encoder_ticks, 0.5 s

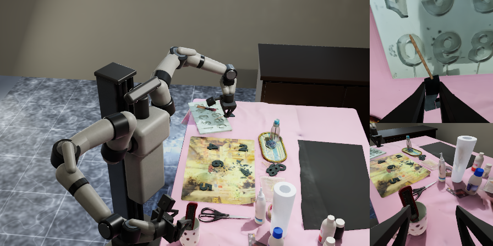R joints -70 92 -75 -96 77 -23 -80, 421 -270 234, 18 95 -27, 98 -19 1, 57. L joints -97 108 -108 -78 -74 -65 -5, 94 571 59, -2 3 -100, -70 71 4, 17. Torso joints 440. Base. Camera 1007 -1072 1285, -48 67 -56, 81 58 0
1255,3095,1189,952,2923,1791,1143,57,939,3278,815,1158,1204,1305,1991,17,440,0,0,2048

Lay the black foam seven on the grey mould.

1255,3095,1189,952,2923,1791,1143,58,941,3420,818,1138,1179,1302,2011,10,440,0,0,2049
